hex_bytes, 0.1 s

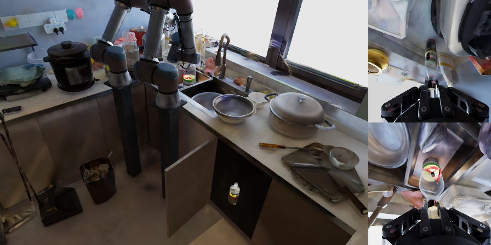R 61 737 1836, 32 71 63, -89 0 46, 27. L -100 631 2358, 20 70 68, -96 0 28, 23. Camera 897, 1 60 80, 100 -2 0

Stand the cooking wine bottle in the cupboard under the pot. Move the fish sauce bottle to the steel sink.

7FD800804800800800DD17D68027F58037E97FBDB5
